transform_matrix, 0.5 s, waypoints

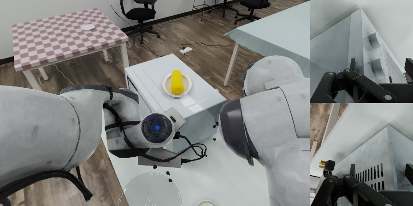R 623 -266 114, 29 57 -76, -91 41 -4, 82. L 456 22 198, 53 -2 -85, 6 100 2, 82. Camera 11 13 826, 71 4 -70, 3 -100 -3
right matrix: -0.292 -0.910 0.294 0.623 -0.707 0.412 0.575 -0.266 -0.645 -0.040 -0.763 0.114; gripper: 0.082
left matrix: -0.844 0.062 0.533 0.456 0.061 0.998 -0.020 0.022 -0.534 0.016 -0.846 0.198; gripper: 0.082

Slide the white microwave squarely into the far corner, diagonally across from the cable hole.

right matrix: -0.305 -0.879 0.367 0.647 -0.651 0.474 0.593 -0.257 -0.695 -0.058 -0.717 0.137
left matrix: -0.824 -0.013 0.566 0.474 0.006 1.000 0.031 0.042 -0.566 0.029 -0.824 0.214
